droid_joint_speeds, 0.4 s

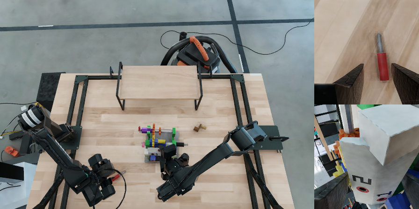R joints 31 132 101 -58 63 -164, -95 -6 112, 76 47 -45, -53 3 -85, 60. L joints -52 97 54 -42 -26 -78, -187 224 62, 19 -38 -90, -89 -46 0, 31. Camera -295 -10 1042, 43 2 -90, 0 -100 -2

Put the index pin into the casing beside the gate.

[0.00, 0.00, 0.00, 0.00, 0.00, 0.00, 0.25, -0.04, 0.09, 0.11, -0.10, 0.07, -0.12, 0.60]
